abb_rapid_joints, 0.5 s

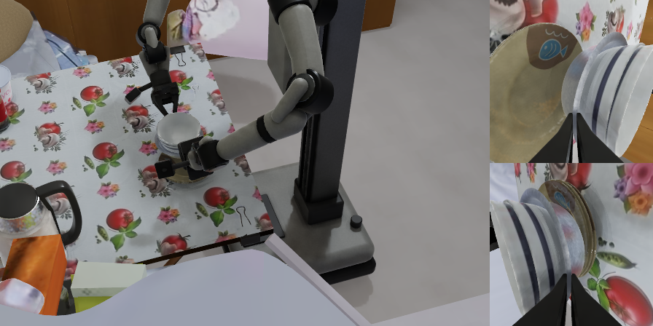R joints -52 35 -85 -86 121 32 -7, 387 36 83, -5 80 -60, 4 -59 -80, 3. L joints -34 69 -60 -97 105 43 -21, 379 177 81, 11 -79 -61, 7 -60 79, 3. Torso joints 603. Base. Camera 635 1497 1511, -20 -64 -74, -95 30 0
T_ROB_R: MoveAbsJ [-52.0,35.0,-84.5,-85.9,121.1,31.6,-6.6], vmax, fine, tool0;
T_ROB_R: g_MoveTo 3.4;
T_ROB_L: MoveAbsJ [-33.8,69.5,-60.5,-97.0,105.3,43.4,-21.1], vmax, fine, tool0;
T_ROB_L: g_MoveTo 3.1;
Set_torso [603.5];
Set_base [0.0,0.0,0.0];

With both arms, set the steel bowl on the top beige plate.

T_ROB_R: MoveAbsJ [-47.7,33.2,-80.8,-87.6,120.1,30.9,-1.4], vmax, fine, tool0;
T_ROB_R: g_MoveTo 0.0;
T_ROB_L: MoveAbsJ [-33.2,70.9,-59.3,-94.9,101.5,45.1,-26.4], vmax, fine, tool0;
T_ROB_L: g_MoveTo 0.0;
Set_base [0.0,0.0,0.1];
